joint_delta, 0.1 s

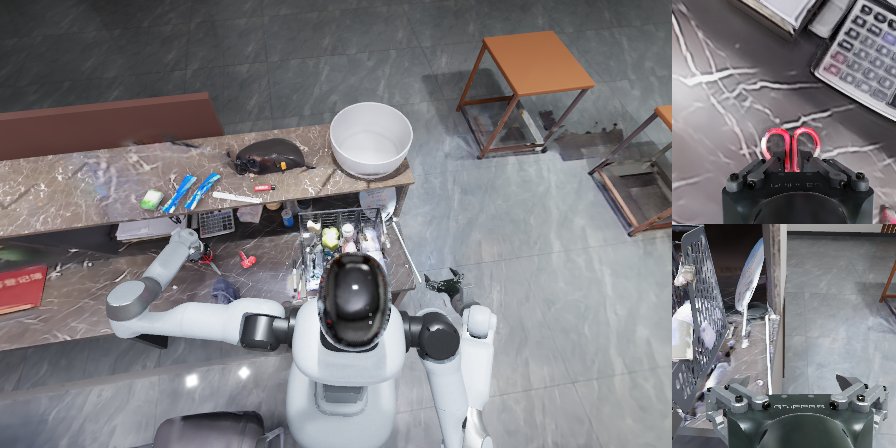R joints -120 72 72 134 20 -33 -37, 306 -351 155, 79 20 -58, 25 -97 1, 102. L joints 67 2 6 -86 -143 26 -34, 383 621 28, 24 14 -96, 71 -70 8, 15. Camera -173 28 1382, 48 2 -88, 4 -100 0

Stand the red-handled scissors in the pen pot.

L501561514463457492512485
